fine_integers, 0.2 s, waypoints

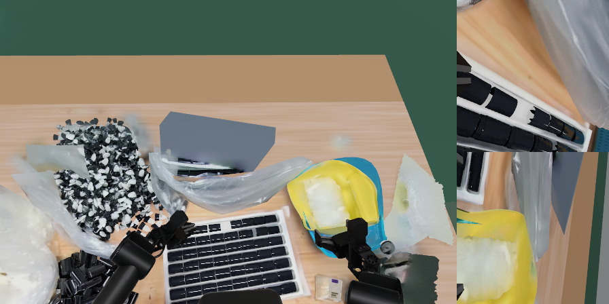R 361 -329 253, 79 22 -57, 27 -96 -1, 107. L 412 142 66, 41 -58 -70, -82 -57 0, 6. Camera 70 32 1251, 50 -3 -87, -2 -100 2
36079,-32933,25317,-26476,-3567,-13895,10660,41165,14195,6610,23121,-12074,9674,610

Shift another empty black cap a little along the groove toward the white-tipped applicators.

36080,-32933,25317,-26476,-3567,-13895,10660,41206,14211,5406,23122,-12067,9671,556
